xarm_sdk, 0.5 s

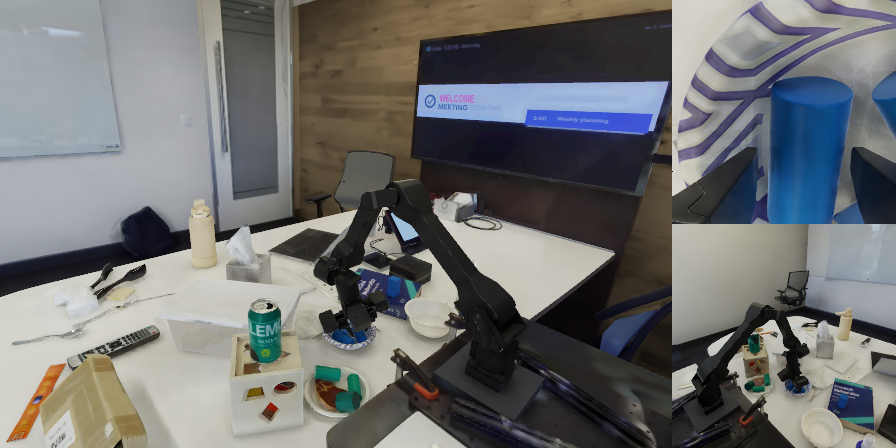R 380 -71 34, -5 -30 -95, 44 85 -29, 35. Camera -179 566 636, 68 -65 -33, -68 -73 4
arm.set_servo_cartesian([379.5, -71.2, 33.6, -163.0, 5.1, 154.3])
arm.set_gripper_position(348)

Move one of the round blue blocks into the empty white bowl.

arm.set_servo_cartesian([379.4, -74.0, 24.4, -162.9, 5.2, 154.3])
arm.set_gripper_position(350)
